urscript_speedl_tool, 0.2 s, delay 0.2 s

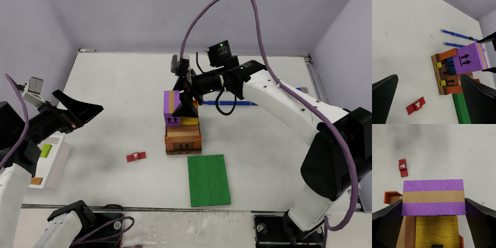R -35 511 341, -91 42 -4, -4 2 100, 85. L -287 494 295, 46 30 84, 74 -66 -17, 92. Camera 706, -1 89 45, 100 1 0

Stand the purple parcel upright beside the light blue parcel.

speedl(in_tool([0.001, 0.006, 0.005, -0.02, 0.02, -0.04]), a=5) # right
rq_move(48) # right
speedl(in_tool([0.000, 0.000, 0.000, 0.00, 0.00, 0.00]), a=5) # left
rq_move(0) # left
